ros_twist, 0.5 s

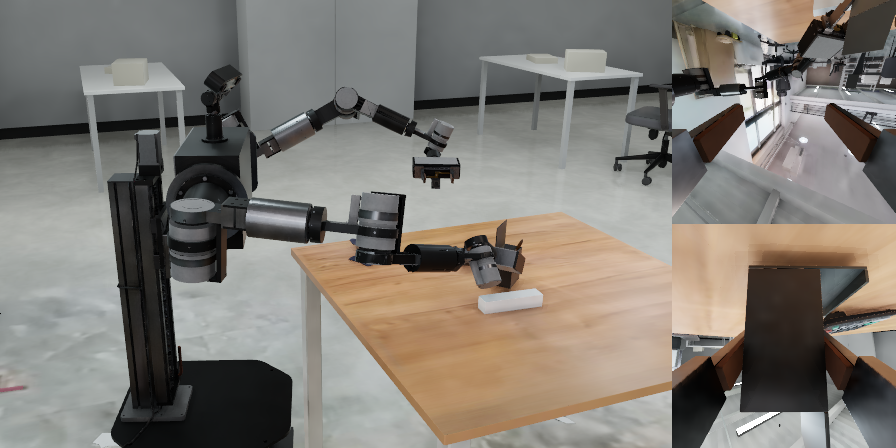R 854 -124 65, 45 72 -53, -85 53 0, 51. L 702 100 248, -10 -100 -1, 100 -10 0, 74. Base. Head -14 36. Camera 333 -1923 851, 3 94 -34, 100 -3 0

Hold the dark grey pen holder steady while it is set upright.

right_twist: {linear: {x: 0.000, y: 0.002, z: -0.009}, angular: {x: -0.02, y: 0.01, z: 0.02}}
right_gripper: {position: 0.074}
left_twist: {linear: {x: 0.000, y: 0.000, z: 0.000}, angular: {x: 0.00, y: 0.00, z: 0.00}}
left_gripper: {position: 0.074}
cmd_vel: {linear: {x: 0.000, y: 0.000}, angular: {z: 0.000}}
head: {pan: 0.00, tilt: 0.00}
